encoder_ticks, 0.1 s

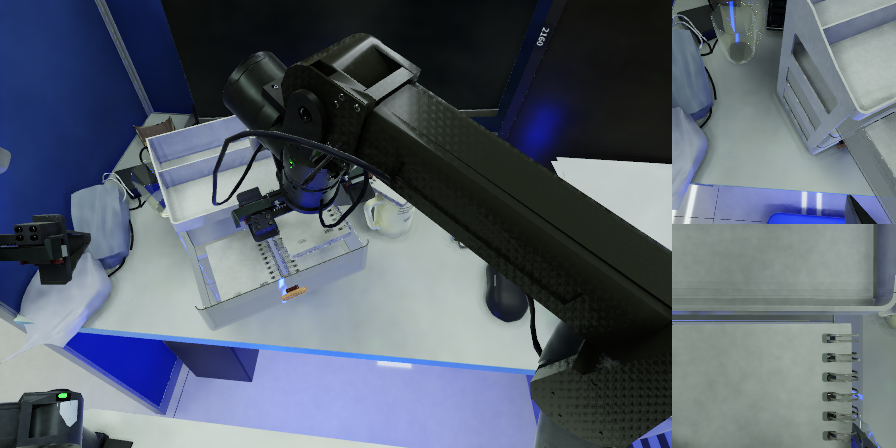R joints 55 108 120 -79 12 20, 274 20 241, 35 18 -92, 53 -85 3, 81. L joints -61 44 78 -94 -42 -56, 157 275 295, 72 0 -70, 8 -99 9, 88. Camera -37 -57 616, 62 7 -78, 12 -99 0
2673,3273,3409,1149,2182,2278,81,1350,2550,2935,977,1572,1408,88

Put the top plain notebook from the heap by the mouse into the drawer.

2679,3279,3421,1141,2193,2290,70,1350,2550,2935,977,1572,1408,89
